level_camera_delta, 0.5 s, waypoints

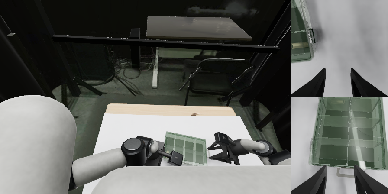R 288 614 254, -67 74 10, 15 1 99, 38. L 51 613 211, 23 97 -8, -36 1 -93, 38. Base. Camera 685, 1 72 69, 100 -1 0

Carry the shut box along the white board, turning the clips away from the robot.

R547511553501449478500 L491517511498439471501 B500500500
